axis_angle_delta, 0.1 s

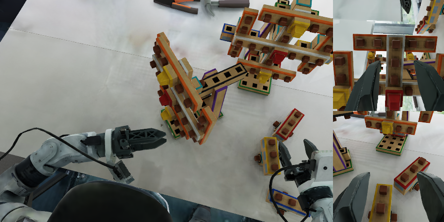R 296 -282 142, 91 28 -32, 29 -96 -1, 55. L 225 12 192, 35 -94 2, 0 -2 -100, 37. Camera 90 -33 687, 37 9 -92, 24 -97 0

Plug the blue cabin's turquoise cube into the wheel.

right position: 0.0 0.0 0.0; rotation: -0.68 -0.66 0.33 0.1; gripper: 5.6
left position: 0.8 -1.9 -0.2; rotation: 0.58 -0.80 -0.18 0.6; gripper: 3.7
